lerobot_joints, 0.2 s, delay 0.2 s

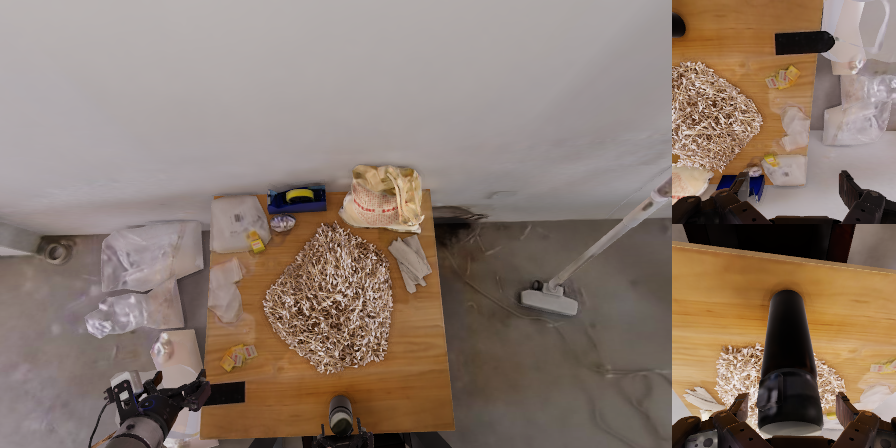R joints 147 -106 142 -156 -121 43, 218 22 192, 67 8 -74, -11 99 0, 87. L joints 71 -126 113 -103 -83 -16, 374 358 405, 46 -2 -89, 1 100 -2, 88. Camera 467 25 1280, 25 -1 -97, -3 -100 0
{"right_j1.pos": 147.3, "right_j2.pos": -106.2, "right_j3.pos": 142.3, "right_j4.pos": -155.6, "right_j5.pos": -120.8, "right_j6.pos": 43.1, "right_grip.pos": 99, "left_j1.pos": 71.2, "left_j2.pos": -126.0, "left_j3.pos": 112.6, "left_j4.pos": -102.8, "left_j5.pos": -82.6, "left_j6.pos": -16.3, "left_grip.pos": 100}

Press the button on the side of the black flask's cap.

{"right_j1.pos": 143.4, "right_j2.pos": -104.0, "right_j3.pos": 129.9, "right_j4.pos": -128.0, "right_j5.pos": -114.4, "right_j6.pos": 63.7, "right_grip.pos": 100, "left_j1.pos": 71.2, "left_j2.pos": -126.0, "left_j3.pos": 112.6, "left_j4.pos": -102.8, "left_j5.pos": -82.6, "left_j6.pos": -16.3, "left_grip.pos": 100}
